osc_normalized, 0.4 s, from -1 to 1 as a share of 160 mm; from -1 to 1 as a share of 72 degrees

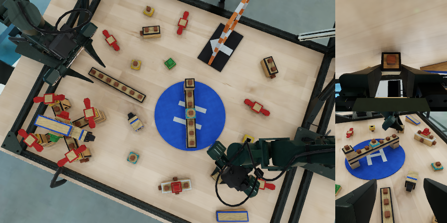R 53 -229 199, 19 86 -47, 98 -22 -1, 49. L 195 215 25, 64 -30 -71, 42 91 0, 31. Camera 158 31 766, -14 -7 -99, -38 93 -1

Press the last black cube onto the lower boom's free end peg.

[0.000, -0.001, -0.002, 0.000, 0.000, 0.000, -0.25, 0.001, -0.005, 0.039, 0.001, 0.001, -0.001, 0.48]
